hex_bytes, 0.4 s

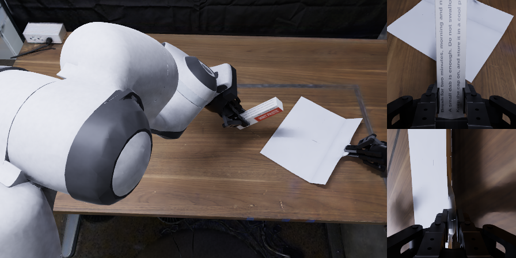R 465 822 456, -61 64 46, 52 77 -38, 9. L 142 749 524, 69 72 -3, -4 0 -100, 22. Camera 873, 0 84 54, 100 0 0

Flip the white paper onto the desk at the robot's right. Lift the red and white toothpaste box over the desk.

8058917E5800800800FEA8507E38458068247E2FFE
